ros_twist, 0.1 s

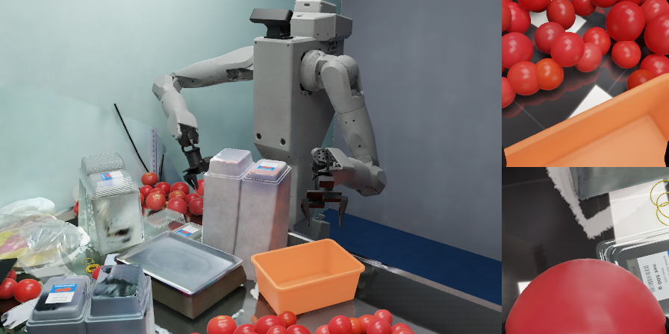R 386 -129 175, 9 50 -86, 98 -19 -1, 67. L 501 478 262, 62 46 -64, 60 -80 0, 89. Base. Head 0 54. Camera 1647 1144 913, -72 -60 -34, -64 77 0

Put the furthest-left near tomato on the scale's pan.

right_twist: {linear: {x: 0.144, y: 0.034, z: 0.051}, angular: {x: 0.01, y: -0.01, z: -0.11}}
right_gripper: {position: 0.056}
left_twist: {linear: {x: 0.000, y: 0.000, z: 0.000}, angular: {x: 0.00, y: 0.00, z: 0.00}}
left_gripper: {position: 0.089}
cmd_vel: {linear: {x: 0.000, y: 0.000}, angular: {z: 0.00}}
head: {pan: 0.00, tilt: 0.00}
